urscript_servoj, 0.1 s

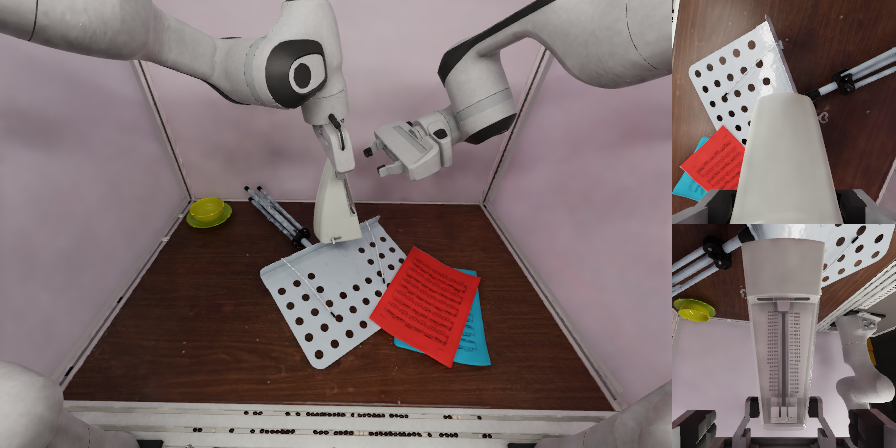R joints 24 8 -9 -119 75 101 100, 487 -81 359, -25 91 -34, -96 -26 0, 76. L joints -7 6 -33 -111 -3 124 -99, 463 6 358, 4 -17 -99, 96 27 0, 52. Camera -87 4 652, 77 0 -64, 1 -100 1
servoj([0.4233, 0.1454, -0.1563, -2.0713, 1.3058, 1.7649, 1.7375]) # right
rq_move(6) # right
servoj([-0.1247, 0.1124, -0.5805, -1.9324, -0.0507, 2.1677, -1.7270]) # left
rq_move(84) # left

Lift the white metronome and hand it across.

rq_move(0) # right
servoj([-0.1242, 0.1082, -0.5804, -1.9274, -0.0490, 2.1646, -1.7292]) # left
rq_move(219) # left
